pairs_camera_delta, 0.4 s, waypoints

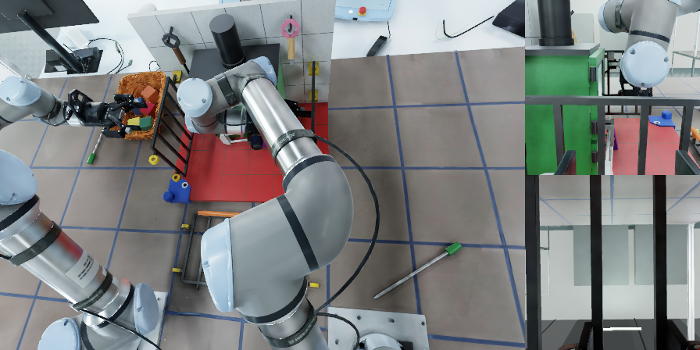R 126 -132 727, 100 6 -6, 8 -92 38, 55. L -359 -175 839, 100 5 -6, -7 92 -38, 77. Camera 895, -16 -38 -91

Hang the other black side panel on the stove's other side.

R: position x=+3 y=+6 z=+14 rotation rx=-0.1 ry=+0.1 rz=+0.0 grip=-40 | L: position x=+0 y=+0 z=+0 grip=-1
